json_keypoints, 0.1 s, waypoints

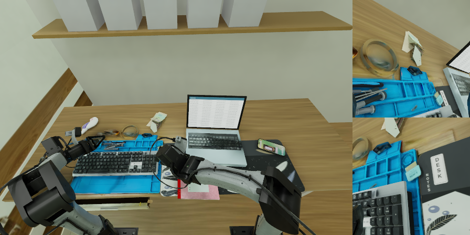R 310 57 141, 72 27 -65, -6 -90 -44, 98. L 389 415 151, 76 -58 -28, -26 -67 70, 98. Camera -51 12 806, 66 1 -75, -1 -100 -2
{"right": {"points": [224.2, 25.3, 218.9, 313.7, 110.1, 167.3, 306.3, 4.4, 115.5]}, "left": {"points": [297.3, 485.3, 185.0, 373.7, 375.8, 192.4, 403.9, 455.0, 110.1]}}

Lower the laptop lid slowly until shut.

{"right": {"points": [239.5, 2.3, 225.2, 307.7, 84.6, 144.7, 301.0, -28.3, 110.3]}, "left": {"points": [342.1, 427.5, 202.8, 406.3, 310.2, 208.5, 453.6, 392.2, 137.7]}}
